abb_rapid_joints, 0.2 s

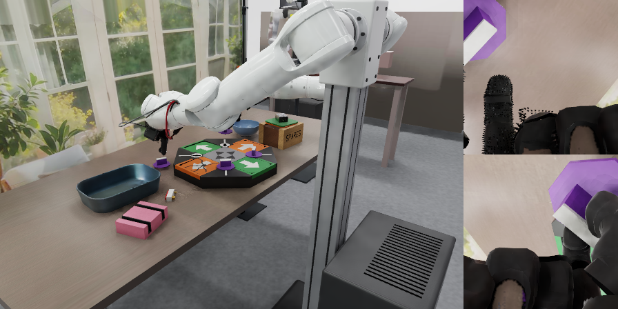R joints -60 -60 58 -76 -91 -42 10, 549 -156 94, -1 0 -100, -77 -64 1, 9, tips 0 -145 189, 7 -148 180, 0 -131 118, 8 -123 102, 20 -127 101. L joints 38 -71 -36 -43 82 -30 -5, 622 134 64, -11 6 -99, 87 -48 -12, 28, tips -31 142 190, -14 168 184, -19 132 96, -3 134 89, 8 132 78. Camera -325 938 550, 56 -73 -38, -79 -61 0
T_ROB_R: MoveAbsJ [-60.2,-59.8,57.6,-75.7,-90.9,-41.5,9.7], vmax, fine, tool0;
T_ROB_R: g_MoveTo 9.5;
T_ROB_R: Set_thumb [0.4,-144.8,189.4];
T_ROB_R: Set_index [6.7,-147.6,180.2];
T_ROB_R: Set_middle [0.3,-131.3,118.4];
T_ROB_R: Set_ring [8.4,-123.1,102.4];
T_ROB_R: Set_little [20.2,-126.9,100.9];
T_ROB_L: MoveAbsJ [37.6,-71.3,-36.1,-42.7,82.2,-29.7,-4.5], vmax, fine, tool0;
T_ROB_L: g_MoveTo 28.1;
T_ROB_L: Set_thumb [-30.6,142.0,189.7];
T_ROB_L: Set_index [-14.4,168.2,184.2];
T_ROB_L: Set_middle [-18.5,132.3,96.2];
T_ROB_L: Set_ring [-3.4,133.8,88.8];
T_ROB_L: Set_little [8.5,132.0,77.6];

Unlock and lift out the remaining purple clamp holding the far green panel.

T_ROB_R: MoveAbsJ [-55.5,-58.2,54.2,-69.4,-90.5,-41.2,5.4], vmax, fine, tool0;
T_ROB_R: g_MoveTo 0.0;
T_ROB_R: Set_thumb [0.0,-144.4,189.7];
T_ROB_R: Set_index [6.6,-147.8,180.5];
T_ROB_L: g_MoveTo 30.2;
T_ROB_L: Set_thumb [-30.1,142.2,189.6];
T_ROB_L: Set_index [-14.2,167.8,184.0];
